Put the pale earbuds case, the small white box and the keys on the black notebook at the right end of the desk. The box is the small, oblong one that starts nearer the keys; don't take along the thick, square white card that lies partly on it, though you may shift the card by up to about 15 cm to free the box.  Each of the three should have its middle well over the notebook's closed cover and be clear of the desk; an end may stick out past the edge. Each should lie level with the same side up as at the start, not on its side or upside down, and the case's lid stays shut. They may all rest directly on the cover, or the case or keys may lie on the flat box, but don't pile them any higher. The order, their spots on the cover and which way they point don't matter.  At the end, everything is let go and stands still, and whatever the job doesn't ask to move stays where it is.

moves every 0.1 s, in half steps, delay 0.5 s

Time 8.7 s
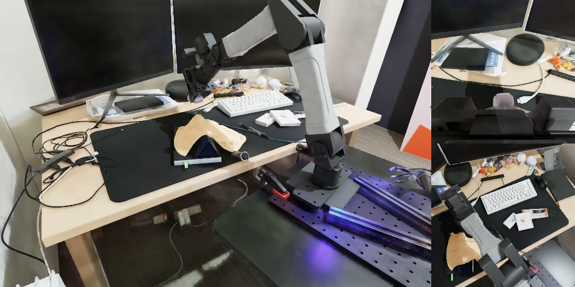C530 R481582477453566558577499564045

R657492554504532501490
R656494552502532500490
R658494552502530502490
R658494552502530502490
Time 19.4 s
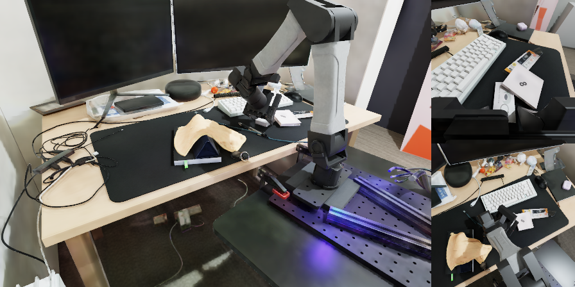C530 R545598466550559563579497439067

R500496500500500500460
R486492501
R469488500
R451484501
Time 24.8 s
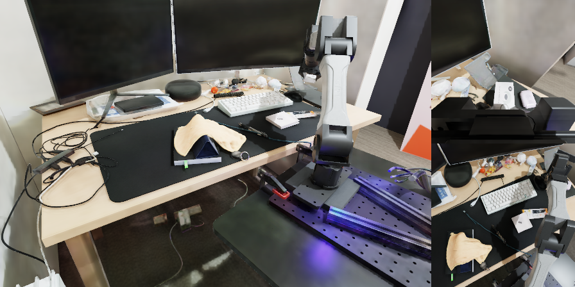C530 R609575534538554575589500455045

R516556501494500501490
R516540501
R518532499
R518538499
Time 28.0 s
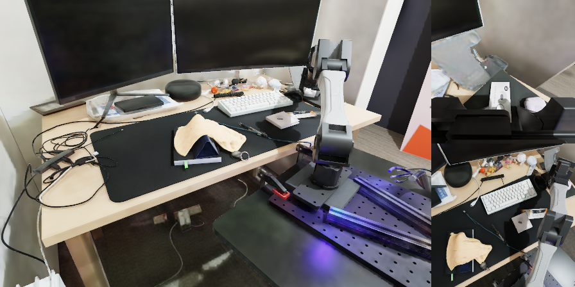C530 R616596539533561572591498459065

R417390414515476495486
R397406409519470494500
R388422411522464496500
R385438410520464496500
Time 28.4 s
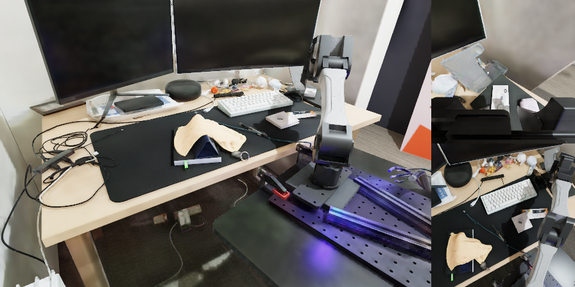C530 R615586536533561572591498459065

R391446407520464496500
R393450406520466496500
R392454402518466497500
R392456402518466497500
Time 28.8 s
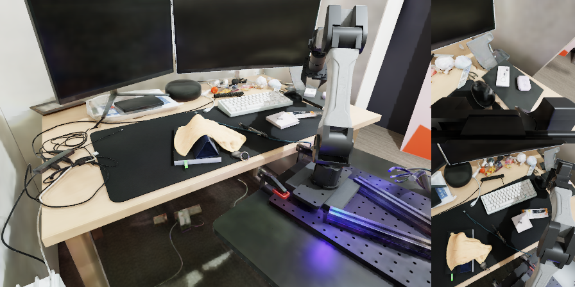C530 R603579515525566571595497469052

R393460398516466497500
R395468394514468499500
R394474390512468500500
R395482385508470500500
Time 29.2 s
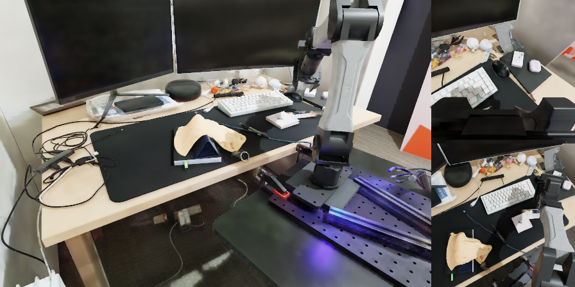C530 R586577494513567573599498485052

R395490377504470499500
R401498372500474500500
R408504367498476500500
R425510370496482501500
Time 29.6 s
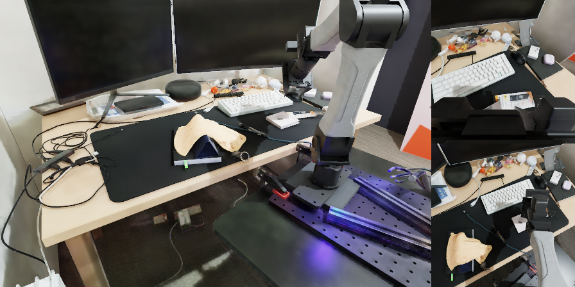C530 R569575475500565576600498502052

R438516375496486499500
R454520385494490499500
R463522391494492499500
R472524395494494499500
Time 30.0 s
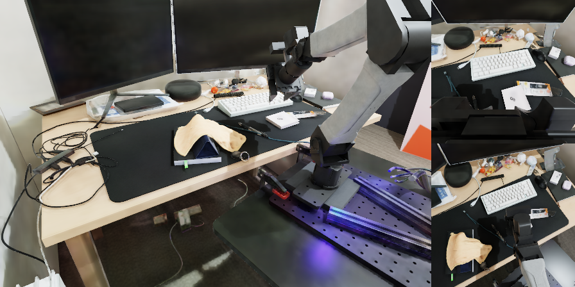C530 R550573454484564575597497524052

R476524397496494499500
R480526396496494499500
R487528399496494501500
R490528404496498501500
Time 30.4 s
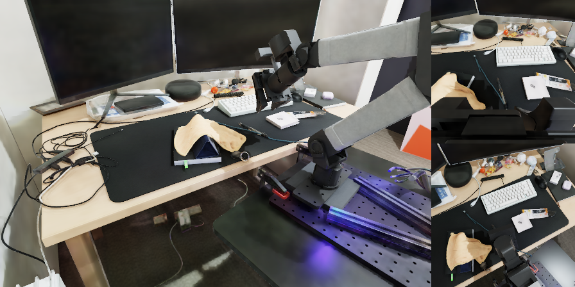C530 R537575434472565570592497540052

R494526412498500502500
R494520426498504502500
R497518440501508504500
R498514460501510506500
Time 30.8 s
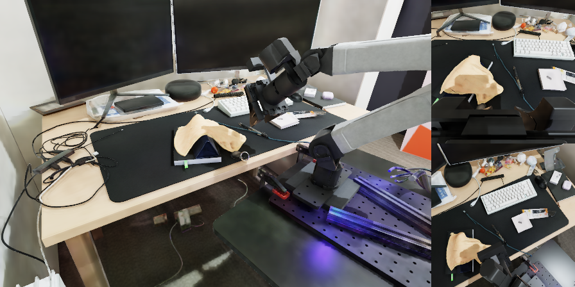C530 R529578415463568564585497553052

R494506471501510508500
R494498489502512512500
R494494499502512512500
R493490503503510514500
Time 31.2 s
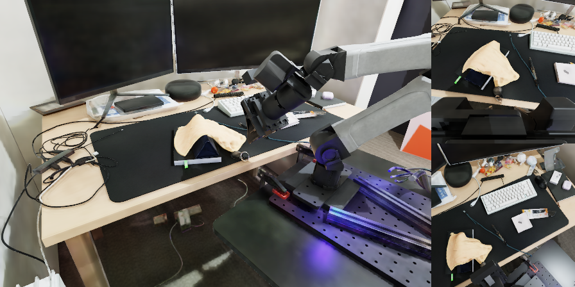C530 R526581398457570557578497562052

R493490503502506512500
R490490502502504510500
R490492502502504510500
R492492501501502508500
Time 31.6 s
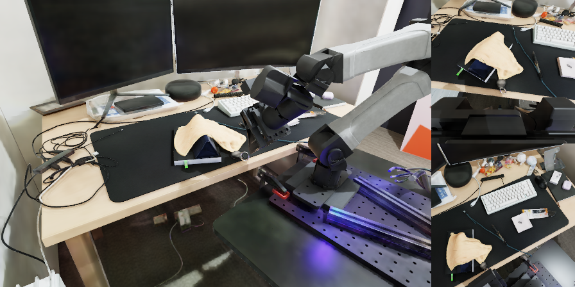C530 R526584393460571557578494562052

R492494501501502508500
R492496501
R494498499
R496500499
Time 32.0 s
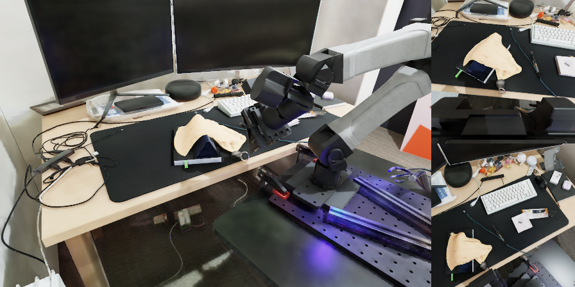C530 R527584393460571559580495560052

hold
hold
hold
hold
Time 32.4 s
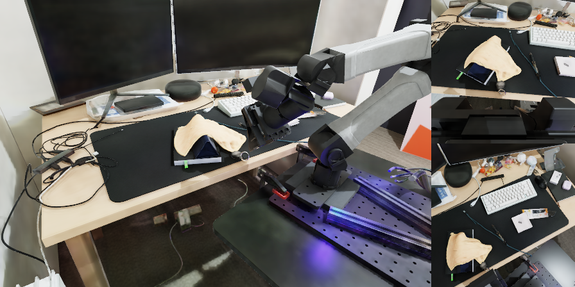C530 R526583394459569560581497559052

hold
R487510517
R472518534500502498500
R455528553
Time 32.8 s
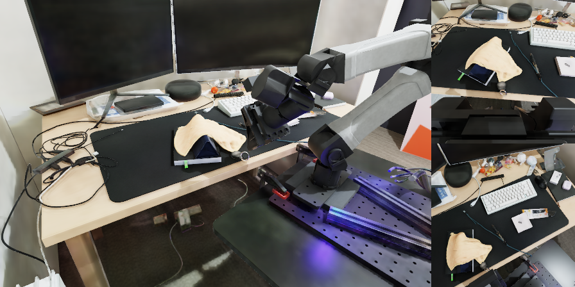C530 R525583393458568560581498559052

R438532559498496498500
R436534549498490502500
R436530537497488507500
R449528520500486508500
R460530514500488508500
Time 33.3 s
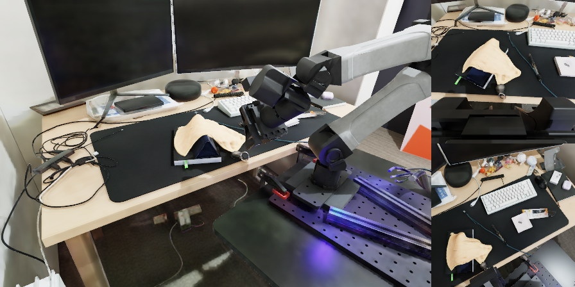C530 R524584397461568562583498555052

R472526505499490506500
R480522504499492504500
R484516503499494504500
R486516503
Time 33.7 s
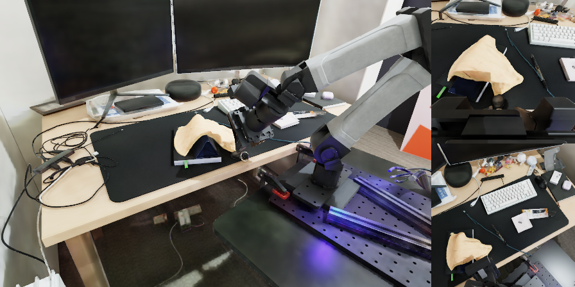C530 R519592405465570562585495553052

R492512501
R494508501
R496502501
R498502500
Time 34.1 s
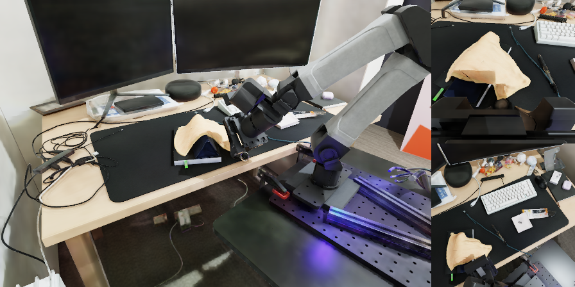C530 R516596406462569561583497556052

R500504500
R500504500
R500504500
hold
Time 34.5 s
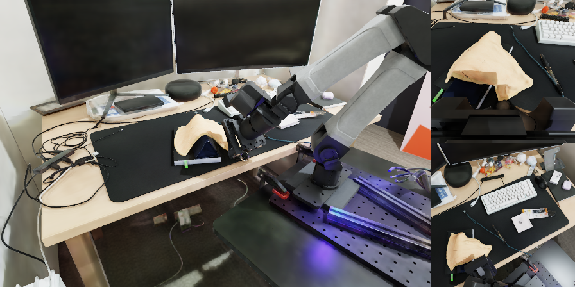C530 R514598407460568561583498556052

hold
hold
hold
R500502500
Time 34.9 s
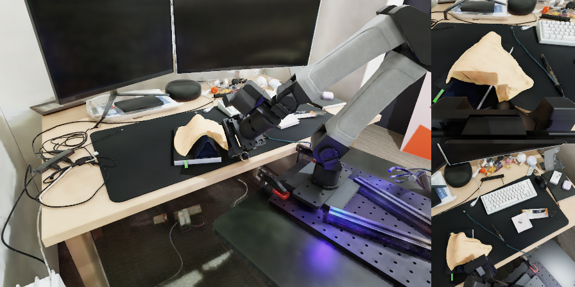C530 R514598407460569561583498556052

R500504500
hold
hold
R500502500500502500460
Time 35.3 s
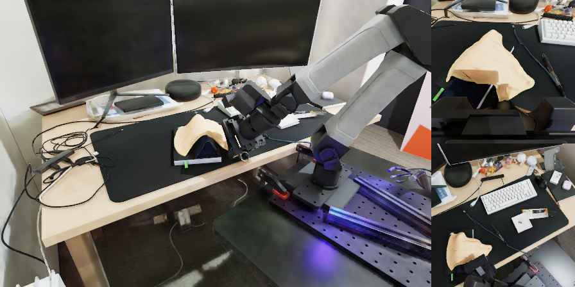C530 R514598407460569560582498557052

R502500500500502500460
R504502499500502500462
R506500499500502498469
R506500499500502498469
R506500499502500498469
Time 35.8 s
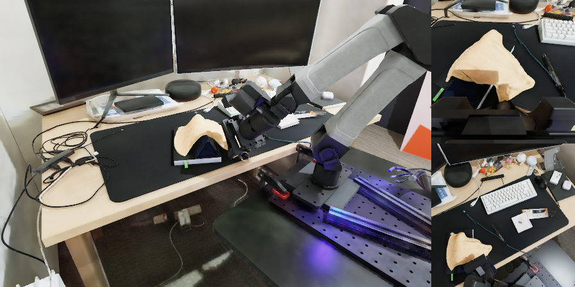C530 R514598407459569560582498557045

R507484497
R509468494
R514456501
R513444506
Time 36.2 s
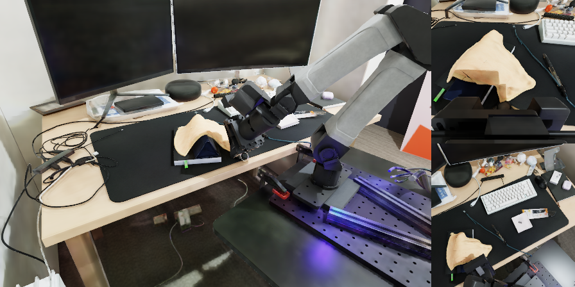C530 R514598407459569560582499558031

R513452514
R518464519
R513482514
R505488505
R496488499
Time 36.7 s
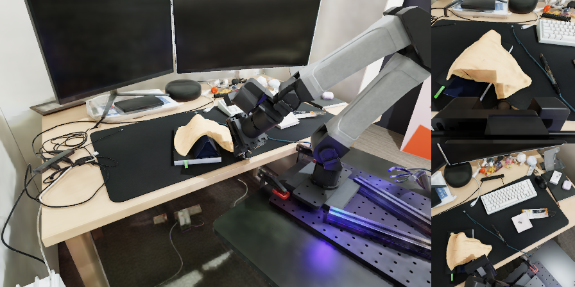C530 R516596406460570560582498557031

R492486500
R492486500
R492484500
R490484502
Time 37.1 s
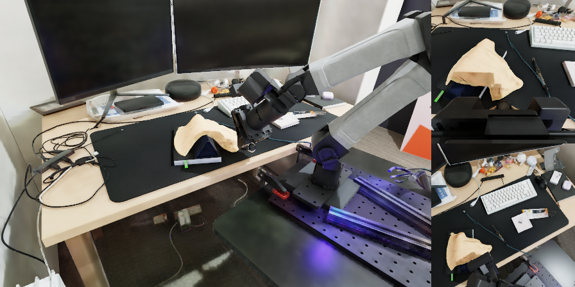C530 R519592409461569561583498555031

R490486502
R494492501
hold
hold
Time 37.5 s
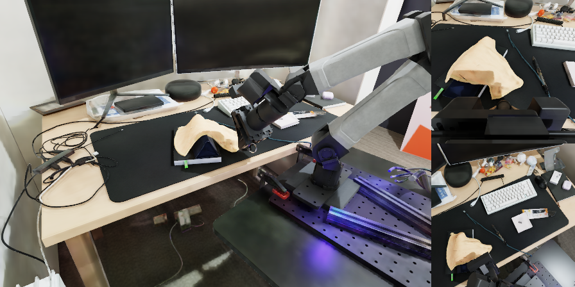C530 R519592408461570560582497557031

hold
R520492519500506500490
R538484538500512500490
R567472567500518500490
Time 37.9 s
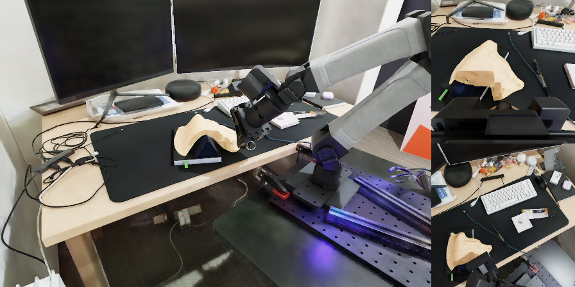C530 R518590408460569560582498557031

R584464580500520498490
R599466591499520496490
R601472595497516496490
R602486597497514494490
R596494600497510496490
R589494607500508500490
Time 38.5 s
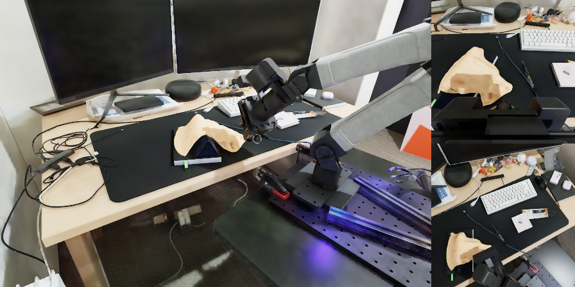C530 R526587417466568565588500547031

R588488620504510501490
R590480630511512502490
R591476638514516501490
R597476638514518501490
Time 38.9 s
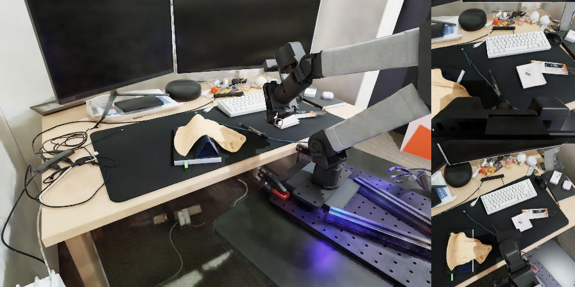C530 R546582434482570570597499526031

R601480636514522499490
R605484635512524500490
R608486632510526498490
R612490632508528499490
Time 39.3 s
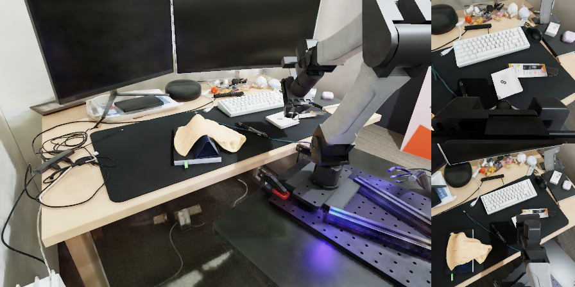C530 R564583451492574567599500512031

R613492627508530499490
R615494623506534499490
R618500618504536499490
R611508605500536500490
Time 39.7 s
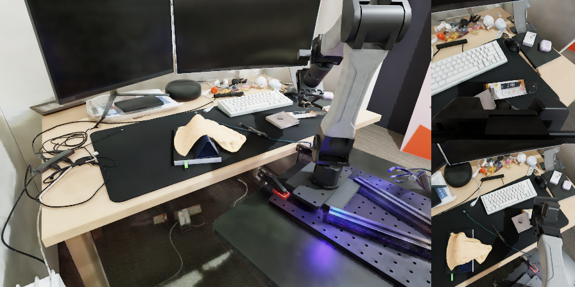C530 R582582471502572570600500497031

R605516592496536503490
R582534568493532505490
R567550553491530506490
R543574533489522506490
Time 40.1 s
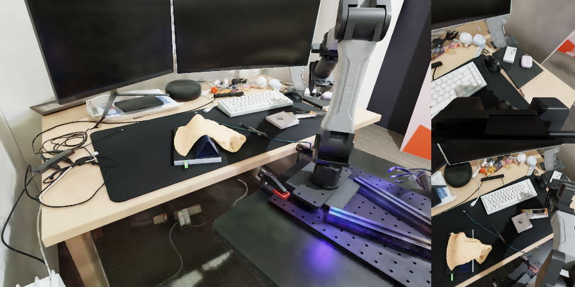C530 R601579494512568572599499484031

R528592521489514506490
R516592509489510506490
R512582508493508503490
R510556510498508502490
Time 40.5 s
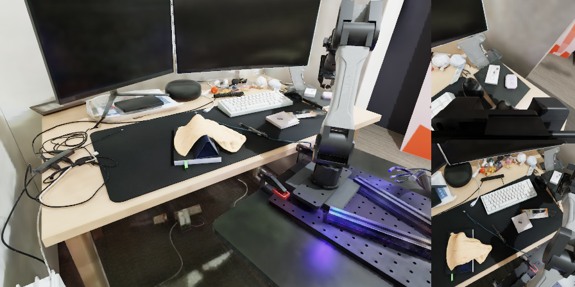C530 R618577512524565572595499469031

R510534512502508500490
R510526512504506499490
R510528510504506499490
R508536509502506500490
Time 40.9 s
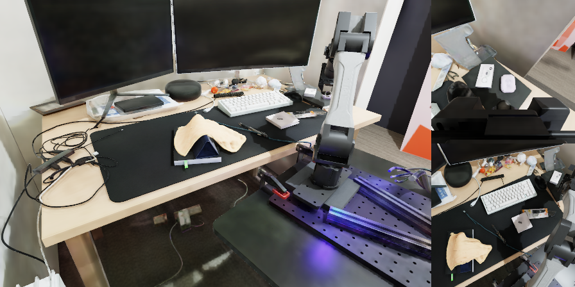C530 R622587515526569567594499465031

R507542505502506500490
R506544501500506500490
R504542499498506500490
R504542497496506503490
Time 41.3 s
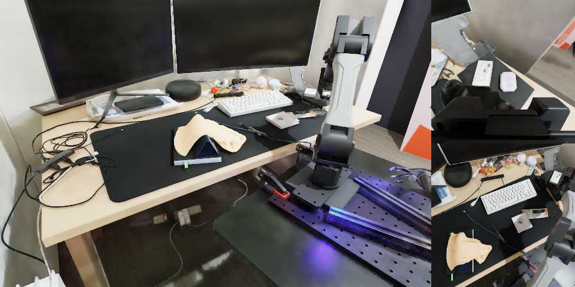C530 R622591516526570567594499465031

R504540497496506503490
R504540497496506503515
R504536497496506503515
R503532495496506501515
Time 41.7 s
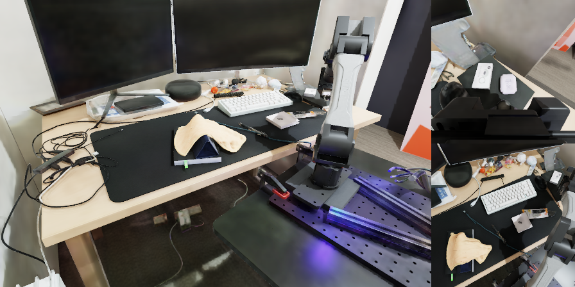C530 R622591517526568568594499465031

R503522495
R501512496
hold
hold
